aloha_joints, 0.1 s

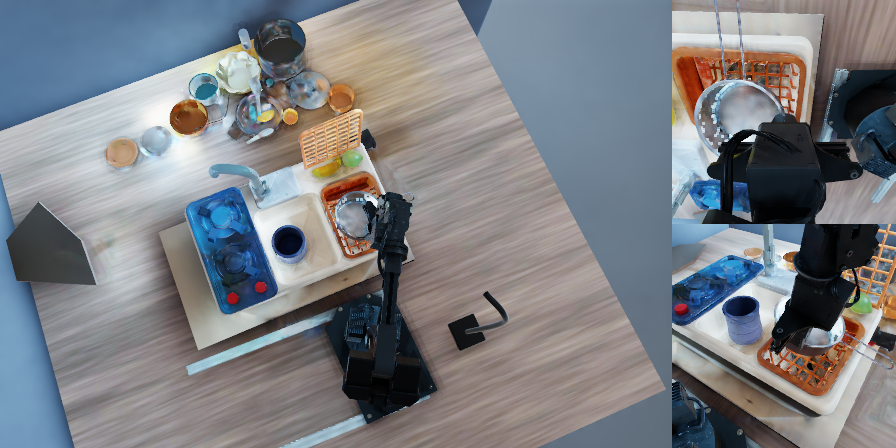R joints -32 -24 35 10 83 58, 163 -72 132, 5 20 -98, -100 3 -4, 3. Camera -27 76 1131, 23 -9 -97, -41 -91 -1
[-0.559, -0.418, 0.617, 0.176, 1.445, 1.007, 0.06]

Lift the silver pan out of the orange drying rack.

[-0.557, -0.446, 0.618, 0.167, 1.434, 1.039, 0.00]
